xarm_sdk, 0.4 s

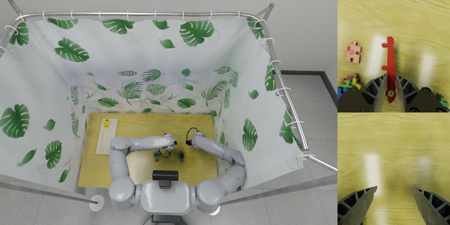R 407 -203 62, 23 -2 -97, -6 -100 0, 55. L 387 6 55, 23 6 -97, 26 -97 0, 13. Camera -84 -14 1407, 50 1 -87, 3 -100 0
right.set_servo_cartesian([407.3, -203.4, 62.1, 179.8, -13.1, -3.3])
right.set_gripper_position(597)
left.set_servo_cartesian([386.6, 5.8, 55.2, 179.9, -13.6, 14.9])
left.set_gripper_position(145)

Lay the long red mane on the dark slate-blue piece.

right.set_servo_cartesian([433.7, -228.5, 62.0, 180.0, -13.4, -2.5])
right.set_gripper_position(593)
left.set_servo_cartesian([359.6, -33.7, 56.8, 180.2, -13.9, 9.4])
left.set_gripper_position(78)
